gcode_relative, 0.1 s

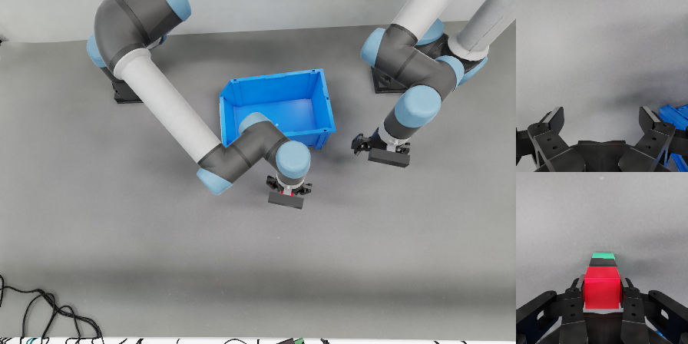R 482 87 105, 0 0 -100, -22 -98 0, 34. L 391 345 164, 0 0 -100, -25 -97 0, 85. Camera 698 39 961, -31 -5 -95, 1 100 -6

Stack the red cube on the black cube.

T1 G91 G1 X0.0 Y0.0 Z0.0 A0.0 B0.0 C-0.2 S49.1
T2 G91 G1 X0.0 Y0.0 Z0.0 A0.0 B0.0 C0.0 S84.8
